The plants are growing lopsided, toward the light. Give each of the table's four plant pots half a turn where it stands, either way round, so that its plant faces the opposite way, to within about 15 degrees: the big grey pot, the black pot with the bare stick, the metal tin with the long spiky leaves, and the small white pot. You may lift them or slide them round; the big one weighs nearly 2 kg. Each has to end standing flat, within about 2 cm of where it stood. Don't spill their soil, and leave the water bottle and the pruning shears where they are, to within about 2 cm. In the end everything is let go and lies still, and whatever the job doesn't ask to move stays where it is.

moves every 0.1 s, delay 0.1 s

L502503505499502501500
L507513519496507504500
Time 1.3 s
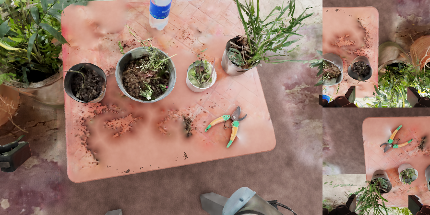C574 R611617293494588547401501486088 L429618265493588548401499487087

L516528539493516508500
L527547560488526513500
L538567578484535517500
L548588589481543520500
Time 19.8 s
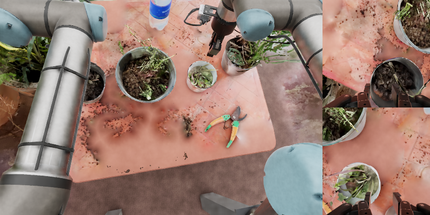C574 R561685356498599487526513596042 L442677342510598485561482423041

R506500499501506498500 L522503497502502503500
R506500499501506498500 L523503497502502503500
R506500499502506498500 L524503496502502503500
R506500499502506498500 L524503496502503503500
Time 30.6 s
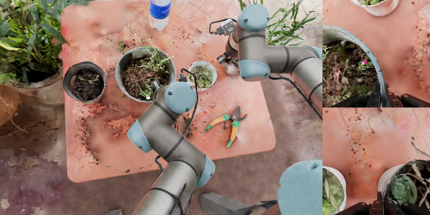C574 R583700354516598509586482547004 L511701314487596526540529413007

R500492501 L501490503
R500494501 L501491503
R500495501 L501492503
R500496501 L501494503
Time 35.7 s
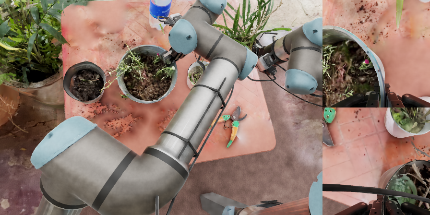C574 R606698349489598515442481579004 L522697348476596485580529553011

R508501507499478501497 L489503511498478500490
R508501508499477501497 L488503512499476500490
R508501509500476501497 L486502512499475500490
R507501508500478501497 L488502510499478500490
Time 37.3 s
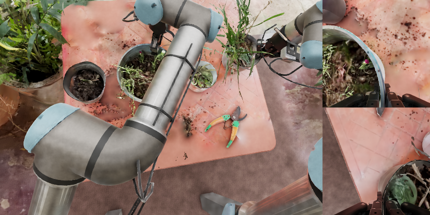C574 R612698359482598503403481516004 L507697359494596472520529594011

R501502512499477500497 L482502500499476500490
R500502512499475500497 L481502499499475500490
R500501511499478501497 L483501498499478500490
R499502512499476501497 L482500497499476500490
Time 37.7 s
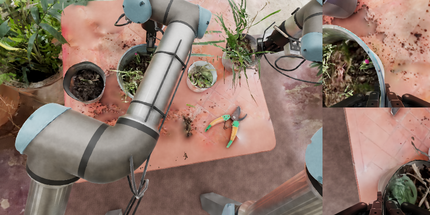C574 R613698362482598499402482497004 L503698359499596471501529596010

R498503512500475501497 L481500497499475499490
R497503511500478501497 L483500496499478499490
R497504511500477500497 L483501495499476499490
R496504512499476500497 L482502494499475499490
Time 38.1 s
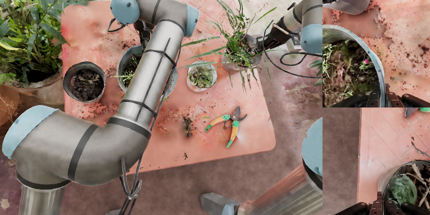C574 R612698365482598496404482478004 L498698359505596472483529594010

R496504511499478500497 L484502494499478499490
R495504511499477500497 L483502492499476500490
R494505511499476501497 L483502491499475500490
R495504510499478501497 L485502491499478500490
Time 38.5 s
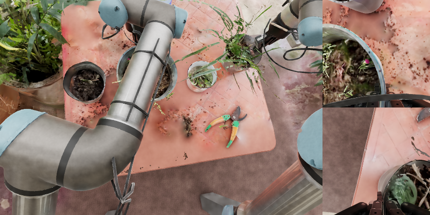C574 R612699368484598492410482460004 L494698358510596473465529589009

R496504507500483501538 L489501492499483499532
R497503504500489501538 L494500494499489499532
R498503502500494500538 L497500495499494499532
R498502500499497500538 L500499496499497499532
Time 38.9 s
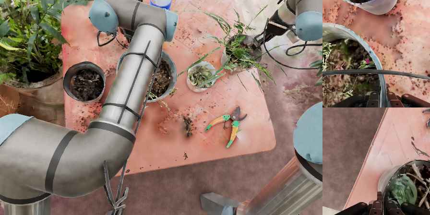C574 R611699370485598490416482448014 L491699357514596475453529584015

R499503499499499500527 L500500496499499500526
R499503499499499500512 L501502497499499500512
R499503499 L501502497
R499502499 L501501498
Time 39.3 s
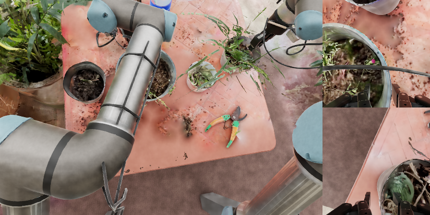C574 R611699370485598490417482447042 L491698357514596475452529583041

hold
hold
hold
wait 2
R501494501500501500540 L499494502500501500540
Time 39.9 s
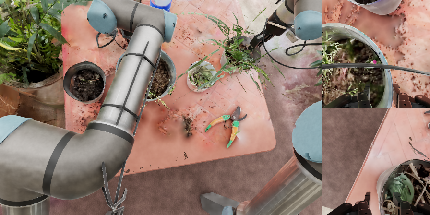C574 R610700370485598489417481447042 L491699356515595474452530582041

R502488501500501500540 L498489504500501500540
R503482502500500500540 L497483506500500500540
R504477503500500500540 L496480506500500500540
R505474503501500500536 L495480507500500500537
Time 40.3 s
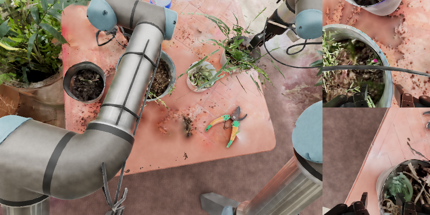C574 R611697370485598489417481447067 L491695357515596474452530583064

R505473503501500500521 L495480507500500500523
R505473503501500500507 L495480507500500500509
R505473503500500500507 L495480507500500500507
R504477503 L496484506
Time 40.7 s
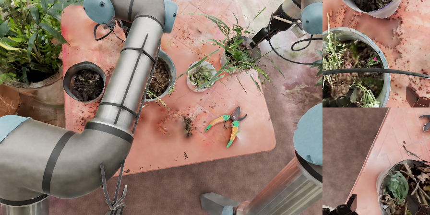C574 R612692371485598489417481447088 L490689359515596474453530583087

R503483502 L496489504
R502489502 L497495503
R501493501 L498499502
R501495501 L498501501
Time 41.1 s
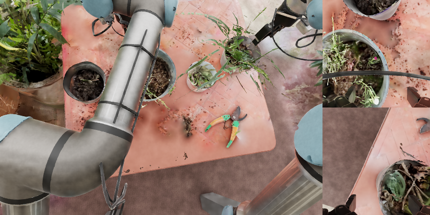C574 R612688371485598489417481447088 L490686359515596475453530583087

R501496501 L498502501
R501497501 L498503501
R501498501 L498503500
L499503500
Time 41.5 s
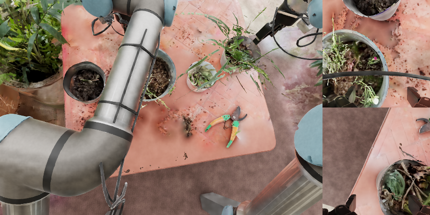C574 R612687371485598489417481447088 L489686360515596474453530583087

hold
hold
hold
hold
hold
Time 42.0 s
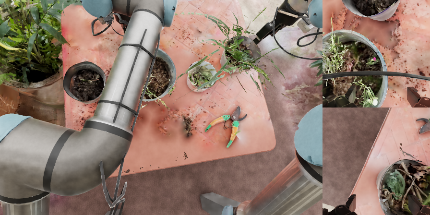C574 R612687371485598489417481447088 L489687360515596474453530583087

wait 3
R500495500503500500500 L501495501
R500489502505500500500 L501492501
R500483503507501500500 L501489501502500500500
R500479504508501500500 L501487501
R501477504509501500500 L501486501
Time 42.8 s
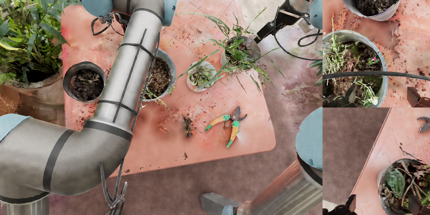C574 R612685372485599493417484447088 L489686360515596474452530583087

R501476504509501501500 L501483501503500499500
R501480503507501501500 L501486501
R501480503507501501500 L501485501
R500479503507500500500 L501485501503500500500
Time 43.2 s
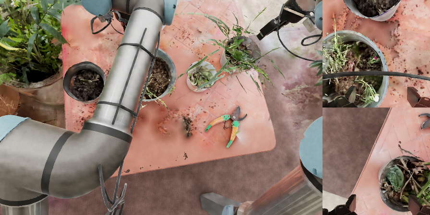C574 R613679373484599500417487447088 L489683360515596476452528583087

R500478503508500500500 L501485501
R500476503508500500500 L500484501
R500475502509500500500 L500484501503500500500
R501475502509500500500 L500483501
